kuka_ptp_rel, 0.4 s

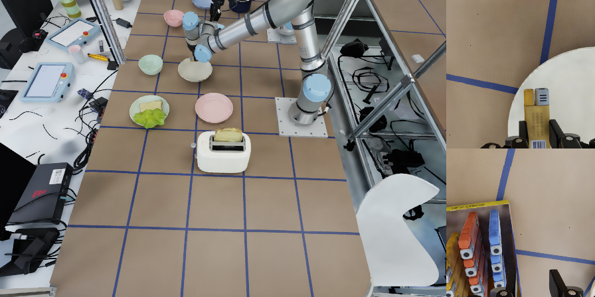R joints 86 -88 128 -145 -76 -198, 497 -213 131, 26 22 -94, -29 95 15, 34. L joints -102 -120 -98 -49 71 157, 577 17 65, -3 -34 -94, -19 92 -33, 24. Camera 456 1138 999, -4 -49 -87, -100 -1 5

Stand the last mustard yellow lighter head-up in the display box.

R: PTP_REL {A1 -0.08, A2 0.94, A3 -1.07, A4 0.30, A5 4.90, A6 3.68}
R: GRIP(34.5)
L: PTP_REL {A1 0.73, A2 1.31, A3 -1.39, A4 0.76, A5 -3.85, A6 -11.95}
L: GRIP(0.0)
